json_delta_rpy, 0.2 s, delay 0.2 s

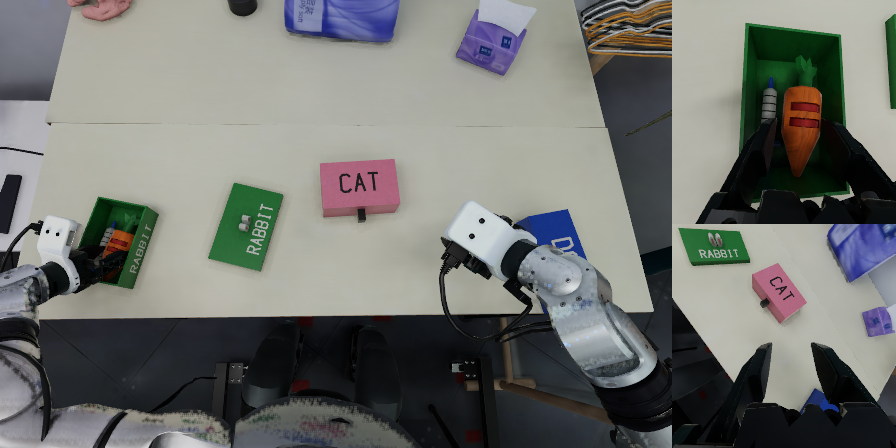R 315 -124 198, 47 42 -77, 86 -40 31, 43. L 201 431 35, 57 -17 -80, -2 -98 19, 48. Camera 146 34 691, 27 2 -96, 19 -98 3

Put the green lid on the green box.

{"left": {"position": {"x": 0.0, "y": -1.0, "z": 25.6}, "rotation": {"roll": 0.1, "pitch": 0.0, "yaw": 0.0}, "grip": 0.68}}
